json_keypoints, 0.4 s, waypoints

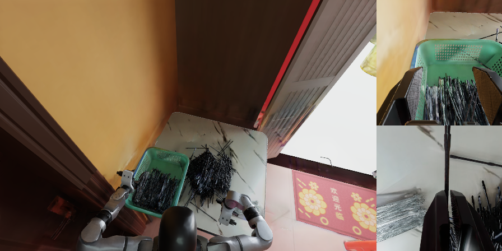R 186 -212 100, -11 12 -99, 37 93 7, 4. L 331 234 248, 90 -25 -35, -26 -96 1, 49. Camera -56 -18 1102, 64 0 -77, 2 -100 1
{"right": {"points": [198.9, -226.3, 218.7, 181.7, -223.3, 99.4, 190.5, -201.4, 101.0]}, "left": {"points": [223.3, 264.6, 290.5, 322.3, 201.0, 248.7, 340.6, 267.7, 247.7]}}

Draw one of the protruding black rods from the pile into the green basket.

{"right": {"points": [195.2, -218.3, 249.2, 185.4, -202.6, 130.2, 193.9, -184.8, 133.5]}, "left": {"points": [223.2, 264.7, 290.5, 322.0, 200.7, 248.5, 340.5, 268.3, 247.5]}}
